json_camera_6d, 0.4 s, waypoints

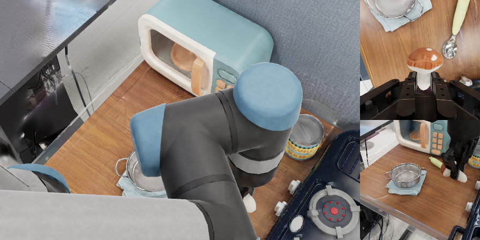R 99 116 814, 0 51 86, 75 -57 34, 20. Camera 847, 0 -51 -86
{"arm": {"position": [0.099, 0.116, 0.814], "rotation": [-0.662, -0.646, 0.380, 0.749, -0.571, 0.336], "gripper": 0.020}}

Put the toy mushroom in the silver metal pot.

{"arm": {"position": [-0.007, 0.076, 0.840], "rotation": [-0.594, -0.696, 0.403, 0.804, -0.512, 0.301], "gripper": 0.000}}
